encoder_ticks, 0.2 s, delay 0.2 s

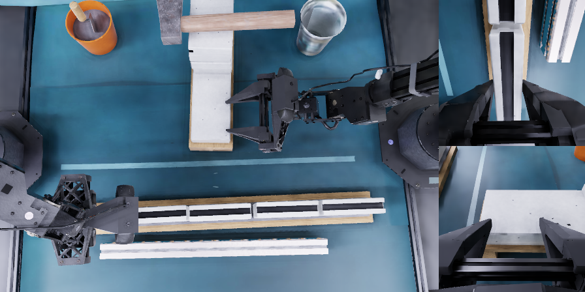R joints -12 13 56 -13 -49 6, 57 -43 89, 4 94 -34, 100 -4 -1, 54. L joints -31 -9 40 -1 59 -31, -137 241 95, -1 2 -100, -100 -1 1, 30. Camera -156 -11 847, 20 -1 -98, -4 -100 0
1916,2190,2685,1905,1493,2119,54,1699,1947,2509,2037,2721,1690,30

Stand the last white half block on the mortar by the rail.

1916,2190,2685,1905,1493,2119,54,1699,1948,2507,2037,2723,1692,54
